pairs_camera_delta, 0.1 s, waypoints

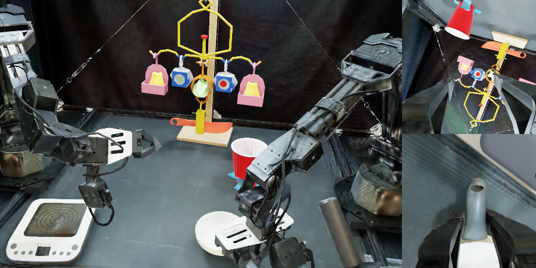R 92 257 743, -4 87 49, -88 20 -43, 24. L -111 26 773, 63 11 77, -78 10 62, 48. Camera 618, 4 -88 -47

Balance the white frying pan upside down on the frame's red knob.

R: position x=-8 y=-51 z=-16 rotation rx=-0.3 ry=-0.3 rz=+0.1 grip=-24 | L: position x=+0 y=+0 z=+0 rotation rx=+0.0 ry=+0.1 rz=+0.0 grip=-1
